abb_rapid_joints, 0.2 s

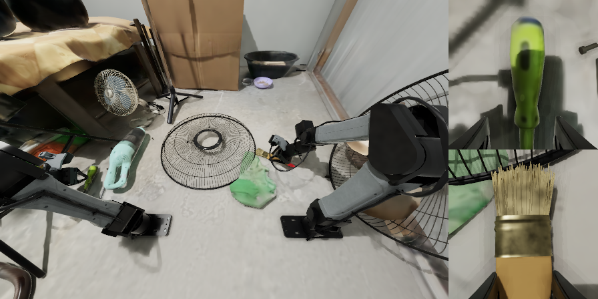R joints -4 97 45 -24 -33 -61, 309 -241 15, 25 52 -82, 88 -48 -4, 37. L joints 74 99 62 -37 22 55, 159 633 58, 43 14 -89, 27 -96 -2, 46. Camera -69 -3 548, 62 2 -78, 1 -100 -1
T_ROB_R: MoveAbsJ [-4.3,96.9,44.9,-23.6,-32.8,-60.7], vmax, fine, tool0;
T_ROB_R: g_MoveTo 37.0;
T_ROB_L: MoveAbsJ [73.8,98.9,61.9,-37.2,22.0,55.1], vmax, fine, tool0;
T_ROB_L: g_MoveTo 46.4;

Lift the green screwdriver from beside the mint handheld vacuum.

T_ROB_R: MoveAbsJ [-4.4,97.8,44.6,-23.8,-32.0,-60.7], vmax, fine, tool0;
T_ROB_R: g_MoveTo 0.0;
T_ROB_L: MoveAbsJ [73.1,99.6,61.7,-37.3,22.0,56.1], vmax, fine, tool0;
T_ROB_L: g_MoveTo 46.3;
